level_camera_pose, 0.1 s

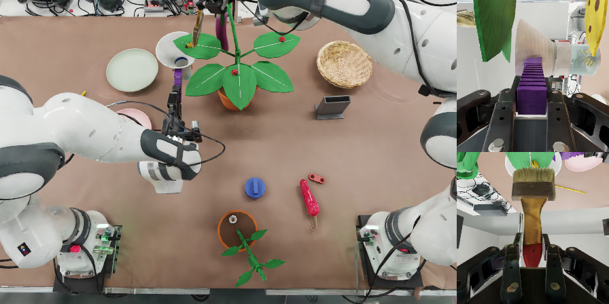R -75 569 650, -82 53 21, -23 2 -97, 30. L -188 832 531, 4 -9 100, 0 100 9, 23. Camera 1053, -1 94 35, 100 1 0
R481642413418553521477502403030 L453708383504491600500600509023

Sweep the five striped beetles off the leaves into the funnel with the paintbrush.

R482644412418554521477502403000 L449707382505494600501600506000
